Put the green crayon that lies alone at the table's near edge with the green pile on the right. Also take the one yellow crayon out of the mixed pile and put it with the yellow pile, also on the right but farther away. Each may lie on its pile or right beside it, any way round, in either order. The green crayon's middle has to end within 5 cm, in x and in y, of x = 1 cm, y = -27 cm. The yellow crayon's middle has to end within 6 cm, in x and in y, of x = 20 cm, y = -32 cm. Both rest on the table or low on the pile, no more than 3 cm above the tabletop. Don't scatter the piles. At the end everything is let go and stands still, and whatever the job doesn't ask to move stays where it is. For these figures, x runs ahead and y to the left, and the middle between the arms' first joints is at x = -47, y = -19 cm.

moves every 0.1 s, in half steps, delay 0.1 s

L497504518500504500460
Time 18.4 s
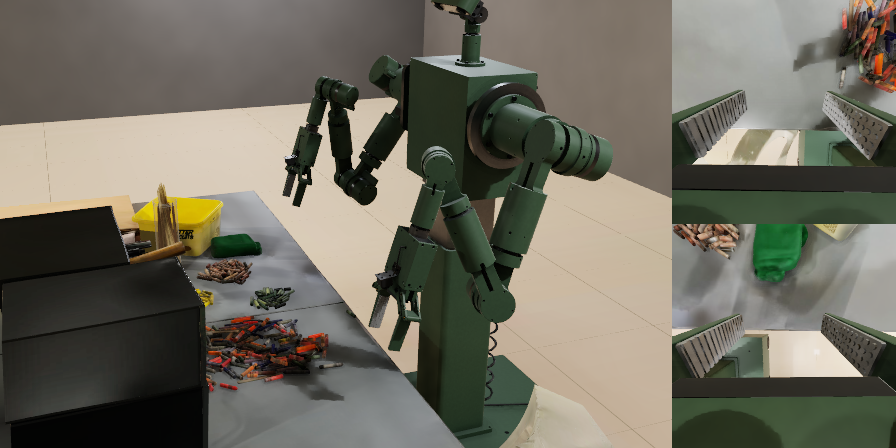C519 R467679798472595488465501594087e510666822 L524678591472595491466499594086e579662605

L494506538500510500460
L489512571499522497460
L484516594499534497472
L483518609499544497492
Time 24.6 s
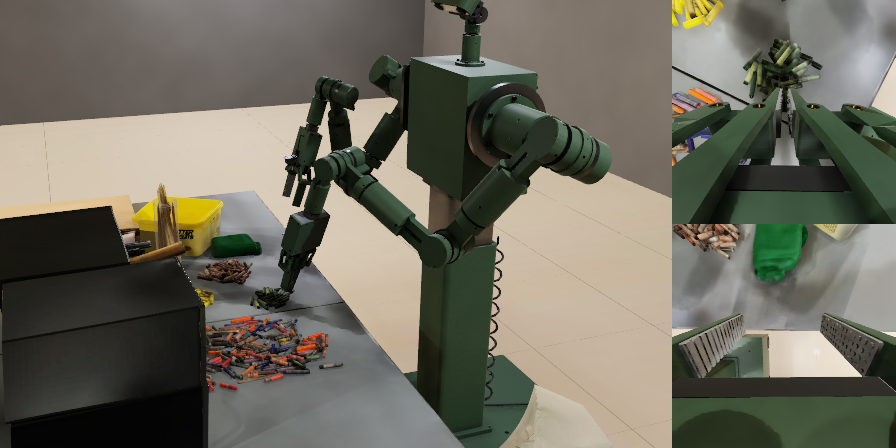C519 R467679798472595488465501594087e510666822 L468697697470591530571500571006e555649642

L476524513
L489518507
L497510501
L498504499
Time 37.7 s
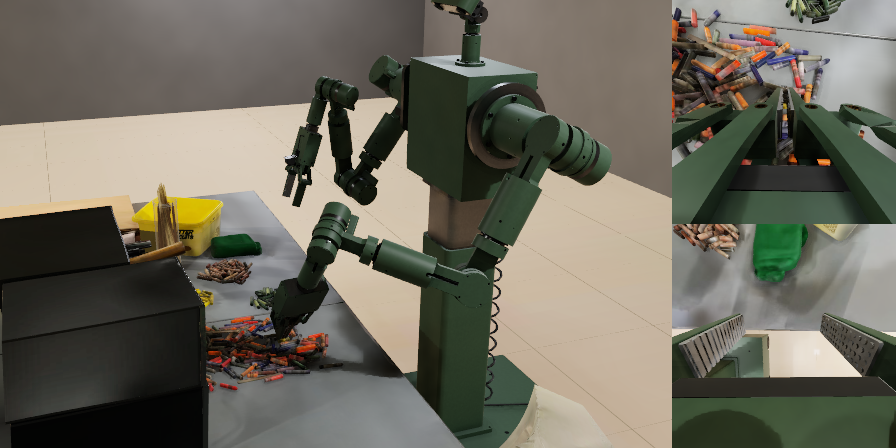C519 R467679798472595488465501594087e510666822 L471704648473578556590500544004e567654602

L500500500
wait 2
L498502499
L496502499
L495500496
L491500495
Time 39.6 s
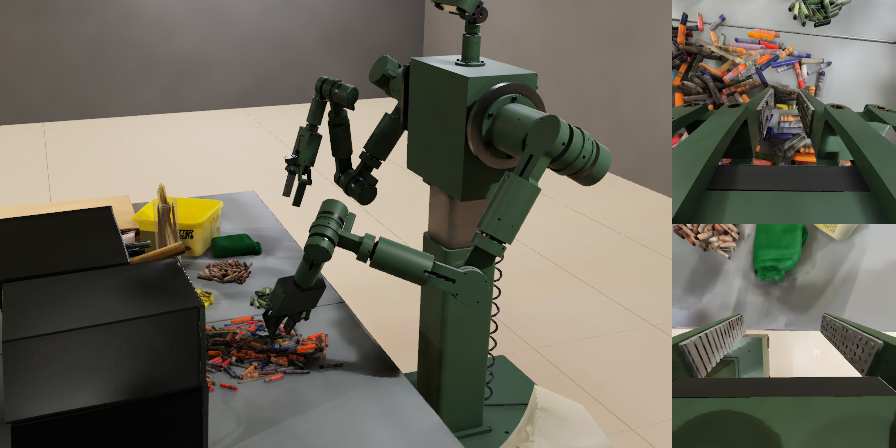C519 R467679798472595488465501594087e510666822 L470702647473578556590500544031e566652602

hold
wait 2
L502504501
L502508501
L500510500
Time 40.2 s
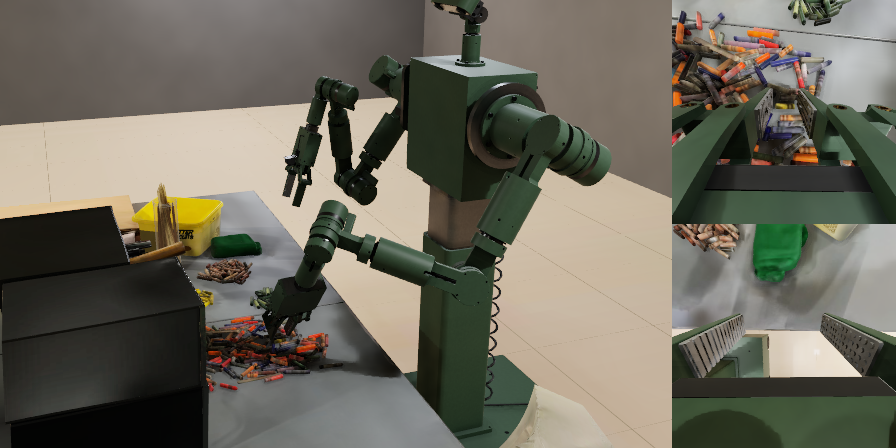C519 R467679798472595488465501594087e510666822 L470703647473578556590500544031e566653602

L500512500
L502510501
L502506501
hold
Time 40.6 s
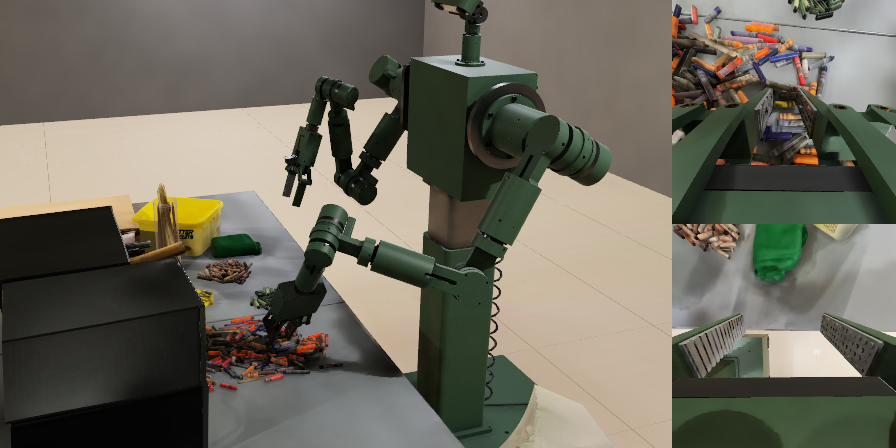C519 R467679798472595488465501594087e510666822 L470705647473578556590500544031e567653602

hold
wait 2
L500500500500500500486
L500500500500500500486
L500500500500500500490
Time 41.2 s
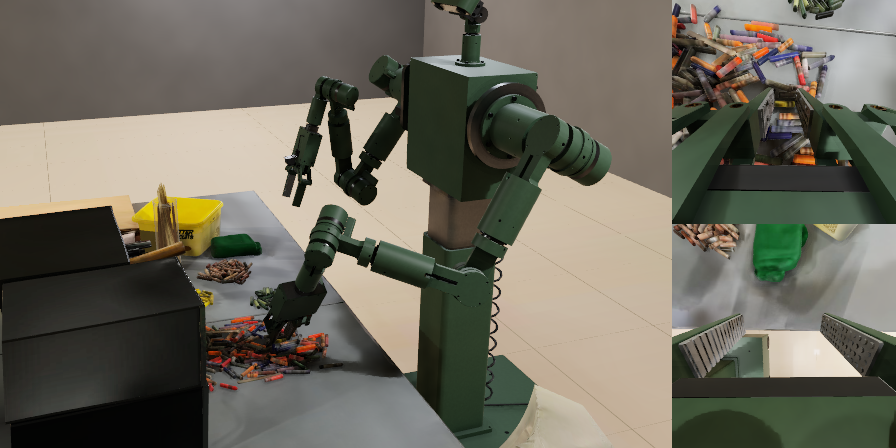C519 R467679798472595488465501594087e510666822 L470705647473578556590500544023e567653602

L500500500500500500494
L500500500500500500494
L500500500500500500494
L500482500500500500504
L500464500
L473450520499492502500
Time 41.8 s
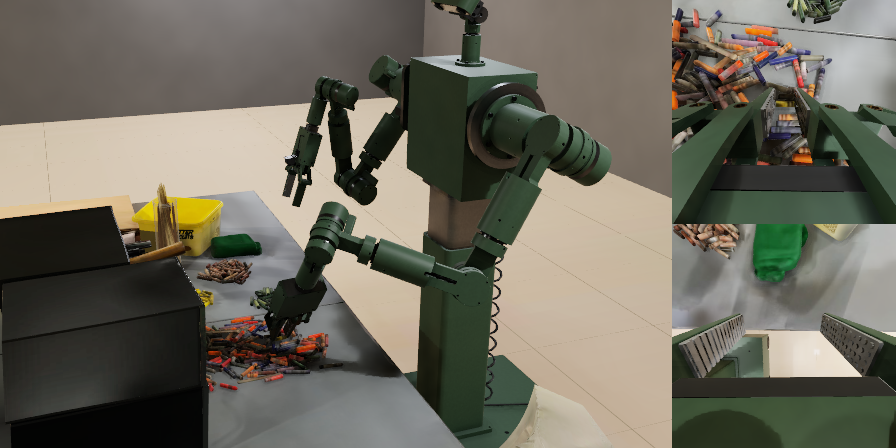C519 R467679798472595488465501594087e510666822 L470701647473578556590500544023e565652603

L451442541501486503500
L432462562503480503500
L417484574505474504500
L414492581505472504500
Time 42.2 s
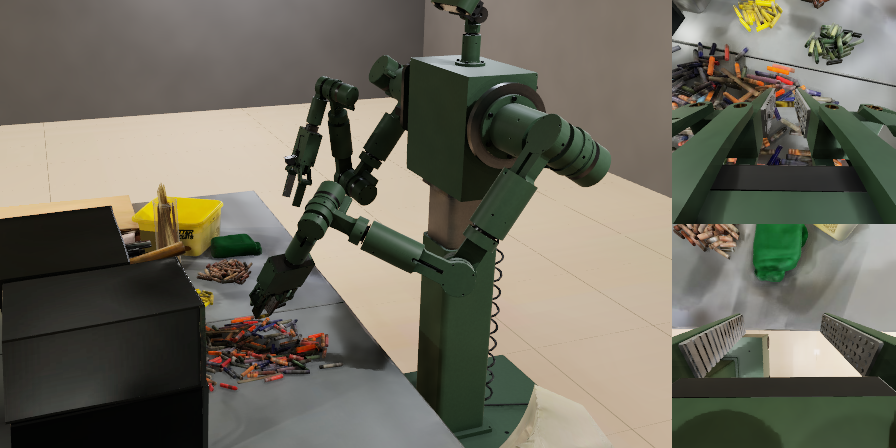C519 R467679798472595488465501594087e510666822 L455693660462576552582501558023e559650611

L415498579505470504500
L417498580505470504500
L417498580505470504500
L417498580505472504500
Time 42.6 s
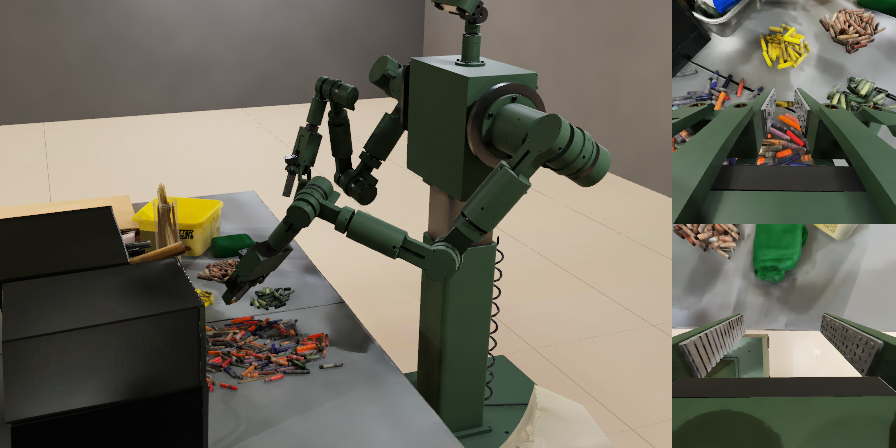C519 R467679798472595488465501594087e510666822 L436693677448573544565501576023e553647627

L417502580505474504500
L429510570503480503500
L442518559503484503500
L461524537502490501500
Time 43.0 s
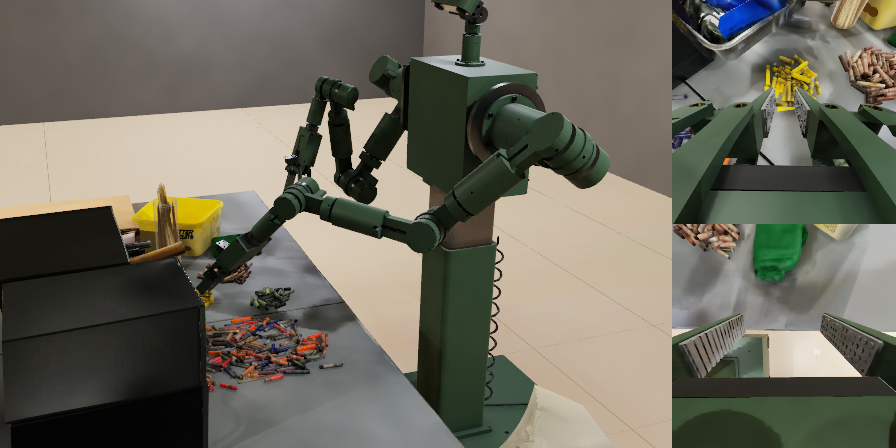C519 R467679798472595488465501594087e510666822 L419696692439570536551500586023e547638640

L482530519e480464508
L491520507e489482496
L498512499
L500506500
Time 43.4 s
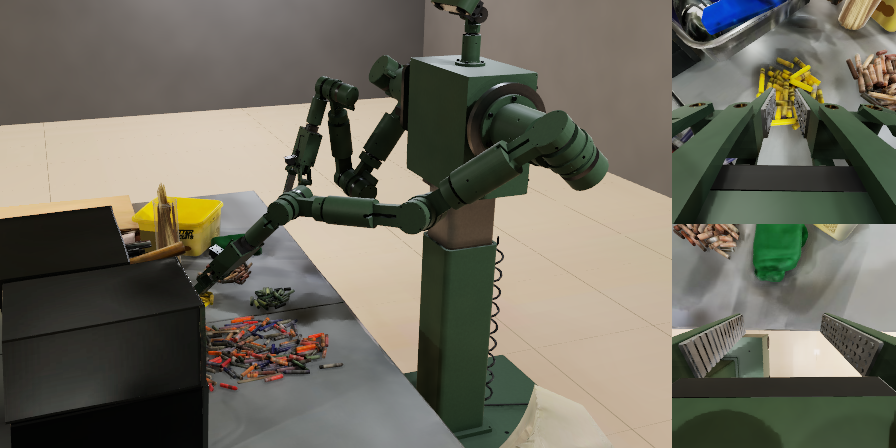C519 R467679798472595488465501594087e510666822 L417701694439571535550500587023e543632643

hold
hold
hold
L500500500500498500515
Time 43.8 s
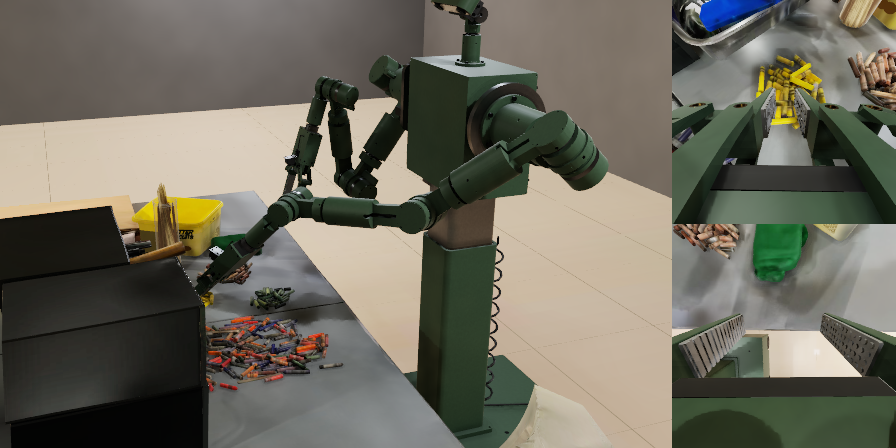C519 R467679798472595488465501594087e510666822 L417701694439571535550500587023e543631643

L500500500500500500515
L500500500500500500512
hold
hold
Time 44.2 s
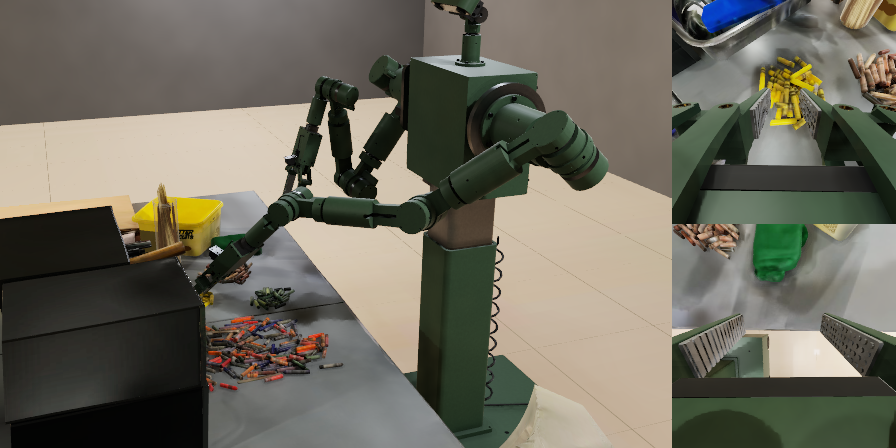C519 R467679798472595488465501594087e510666822 L417701694438571535549500587036e543632643

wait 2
L503482499
L505462498
L519454488
L536450477
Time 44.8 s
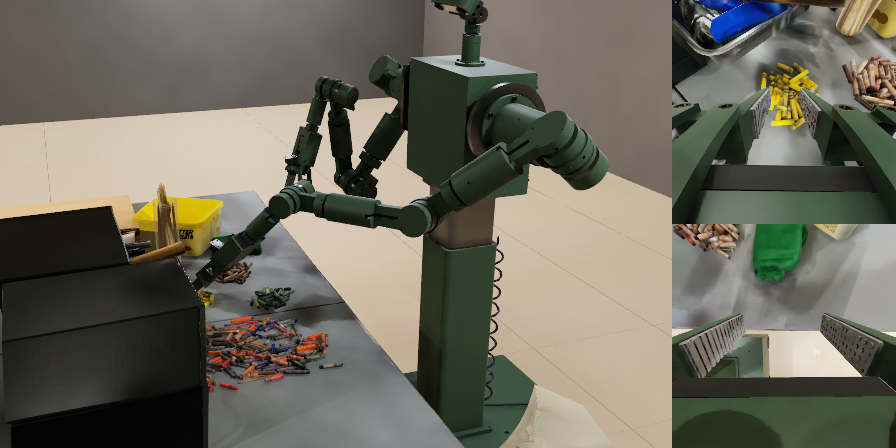C519 R467679798472595488465501594087e510666822 L419693693439571535549500587036e545635641

L533468480e521538461
L522482487e511522466
L510492491
hold
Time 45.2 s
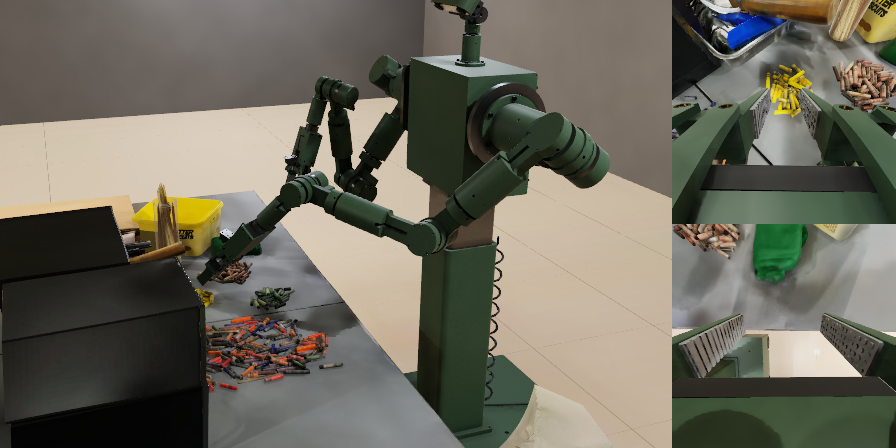C519 R467679798472595488465501594087e510666822 L424688690438571535549500587036e548641636

hold
hold
hold
hold
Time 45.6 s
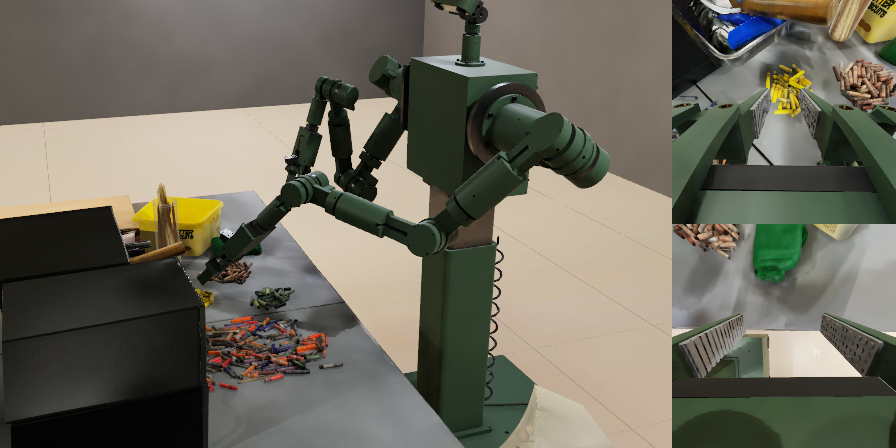C519 R467679798472595488465501594087e510666822 L424688690438571535549500587036e548641636

hold
hold
hold
hold
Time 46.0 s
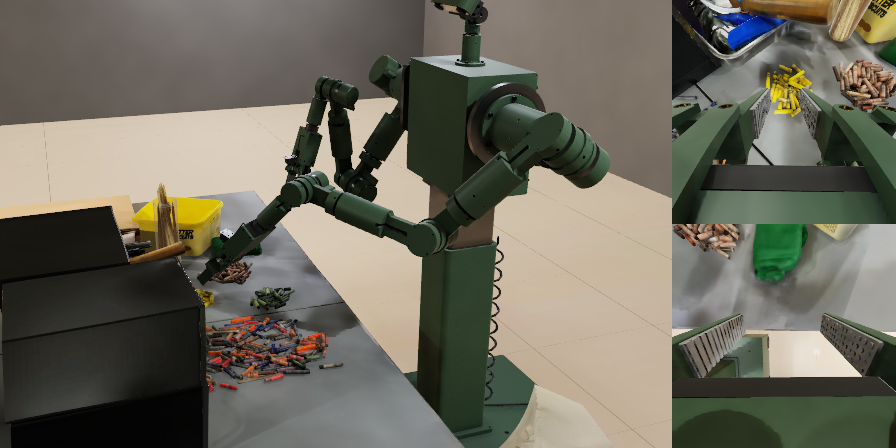C519 R467679798472595488465501594087e510666822 L424688690438571535549500587036e548641636

hold
hold
hold
hold
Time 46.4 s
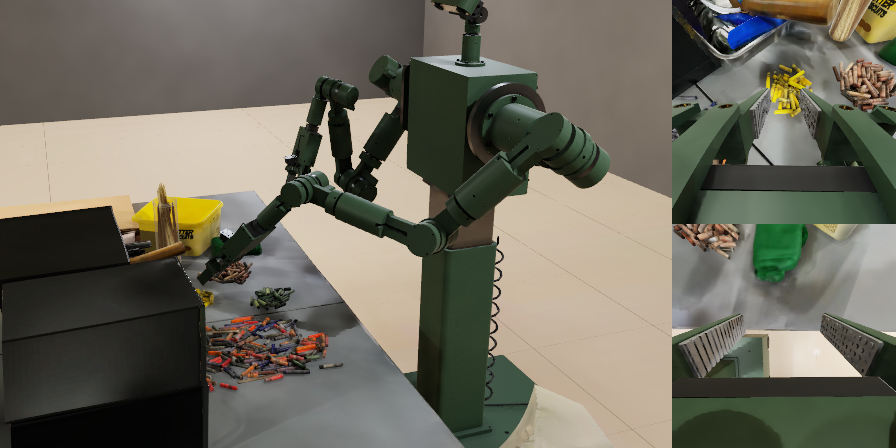C519 R467679798472595488465501594087e510666822 L424688690438571535549500587036e548641636

done
